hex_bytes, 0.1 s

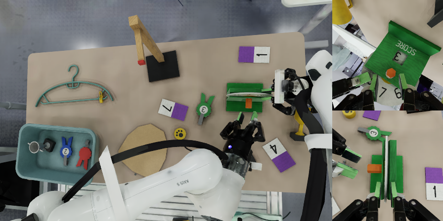R 186 715 88, -59 81 2, 4 1 100, 20. L 133 738 23, 36 51 78, -83 56 1, 40. Camera 860, -19 98 6, 98 19 0

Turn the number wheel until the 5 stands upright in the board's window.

800800800800800800FFC7938BB7E67AE8267BB9B3
